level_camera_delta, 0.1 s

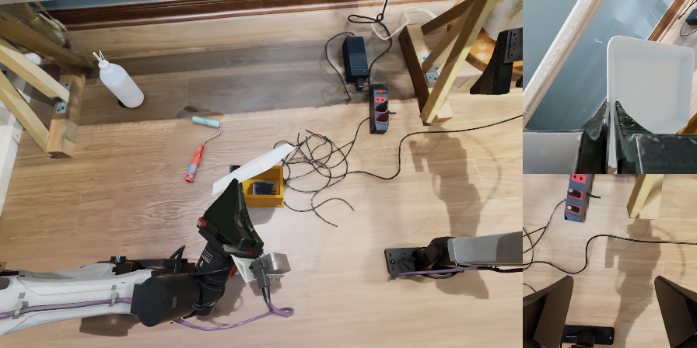R 466 402 316, -4 83 56, 99 -4 13, 86. L -49 403 104, 45 -22 87, 57 82 -9, 4. Camera 708, -1 95 31, 100 2 0

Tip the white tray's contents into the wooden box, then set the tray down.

R500500500500500500501 L502503499501501502496
